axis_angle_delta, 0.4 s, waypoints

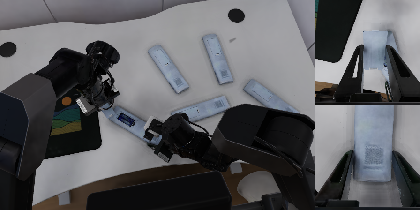R 260 -20 13, 40 51 -76, 78 -62 -1, 49. L 364 114 65, 2 -3 -100, 45 -89 3, 27. Camera 102 -1 778, 32 -5 -95, -15 -99 0

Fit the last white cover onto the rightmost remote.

right gripper: 3.5
left position: -1.2 -1.6 0.1; rotation: 0.04 0.05 1.00 17.0; gripper: 2.0
